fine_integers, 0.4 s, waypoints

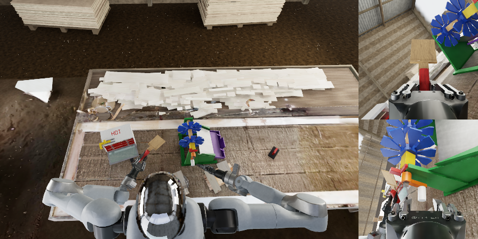R 341 -199 181, 53 74 -41, 4 -50 -86, 47. L 451 145 150, 89 -46 0, -36 -70 -62, 22. Camera -109 -34 1412, 54 -3 -84, -4 -100 2
34069,-19942,18059,-20232,2935,-6073,4748,45074,14536,14994,-17924,11526,-21203,2196

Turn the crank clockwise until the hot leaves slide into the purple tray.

36431,-16310,15916,-20283,2933,-6059,4818,45085,14543,15001,-17922,11548,-21203,0
